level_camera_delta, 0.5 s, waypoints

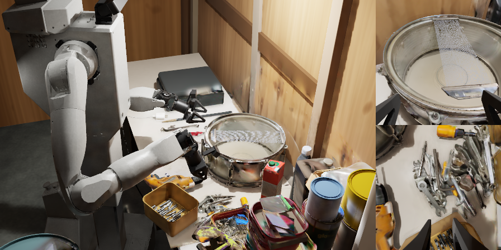R 62 1190 1373, 39 92 8, 23 -1 -97, 24. L 76 1157 1772, 93 36 -13, -13 -2 -99, 89. Camera 1383, 0 56 83, 100 0 0

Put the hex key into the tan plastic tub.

R573626525499485507501 L501499498
